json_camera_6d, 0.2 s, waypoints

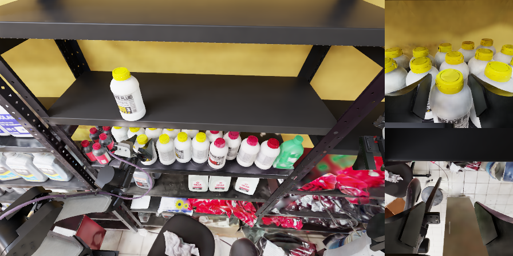R 587 127 573, 1 26 96, 100 4 -2, 87. L -205 44 717, 23 -90 36, 97 19 -16, 67. Camera 703, 0 -68 -74
{"right": {"position": [0.587, 0.127, 0.573], "rotation": [0.042, -0.964, 0.263, 0.999, 0.037, -0.022], "gripper": 0.087}, "left": {"position": [-0.205, 0.044, 0.717], "rotation": [-0.071, -0.388, -0.919, 0.969, 0.190, -0.155], "gripper": 0.067}}

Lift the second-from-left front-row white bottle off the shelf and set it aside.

{"right": {"position": [0.587, 0.127, 0.573], "rotation": [0.042, -0.964, 0.263, 0.999, 0.037, -0.022], "gripper": 0.087}, "left": {"position": [-0.206, 0.043, 0.716], "rotation": [-0.072, -0.388, -0.919, 0.969, 0.190, -0.156], "gripper": 0.027}}
